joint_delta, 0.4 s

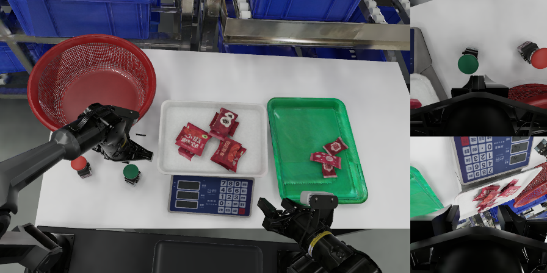R joints 37 18 -19 -3 47 39, 128 -210 184, 64 41 -65, -16 90 41, 56. L joints -33 89 -53 0 57 -21, 231 158 103, 5 -3 -100, 16 99 -2, 0. Camera -26 4 857, 41 -6 -91, 7 -99 10

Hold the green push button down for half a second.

R503515500499461498501 L499486492496518497500
